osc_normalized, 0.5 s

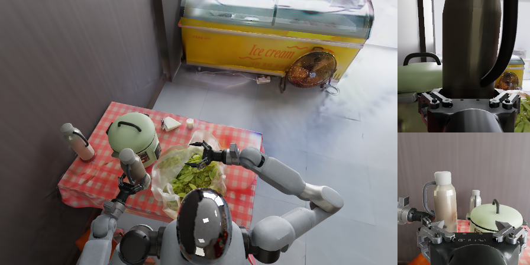R 396 66 423, 19 97 -18, 98 -19 0, 101. L 368 325 288, 93 -35 -9, -35 -94 0, 95. Camera -130 13 1384, 56 0 -83, 0 -100 0

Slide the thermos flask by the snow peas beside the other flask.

[-0.021, -0.122, 0.024, 0.000, 0.000, 0.000, -1.00, -0.072, 0.421, -0.060, -0.007, 0.005, 0.279, -0.06]
